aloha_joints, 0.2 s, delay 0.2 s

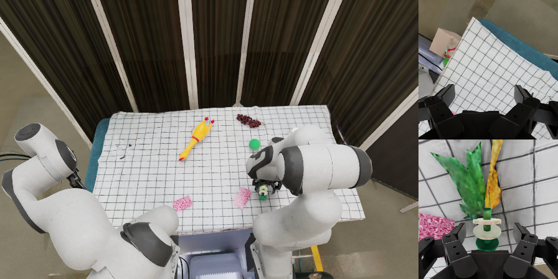R joints -1 -2 -1 -169 6 151 -40, 256 -254 33, -27 6 -96, -21 -98 0, 68. L joints 29 -41 20 -150 14 110 -128, 210 521 315, 0 0 -100, 84 54 0, 85. Camera -198 30 1210, 54 -1 -84, -3 -100 0
[0.509, -0.713, 0.349, -2.614, 0.240, 1.918, -2.238, 1.00, -0.020, -0.033, -0.017, -2.941, 0.098, 2.628, -0.699, 0.80]

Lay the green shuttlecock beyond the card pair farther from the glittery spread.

[0.509, -0.713, 0.349, -2.614, 0.240, 1.918, -2.238, 1.00, -0.013, -0.014, -0.011, -2.950, 0.108, 2.673, -0.705, 0.24]
